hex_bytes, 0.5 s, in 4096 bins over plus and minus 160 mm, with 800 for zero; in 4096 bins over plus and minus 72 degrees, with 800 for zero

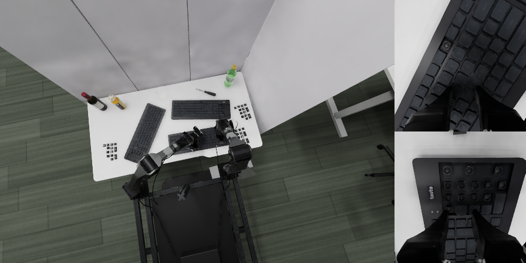R 146 1192 237, 1 100 -3, 18 -3 -98, 30. L -36 1204 188, 11 99 11, 66 0 -75, 31. Camera 1230, 0 98 21, 100 0 0

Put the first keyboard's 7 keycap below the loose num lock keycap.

8087F2864800800800ADE800800800800800800AE9
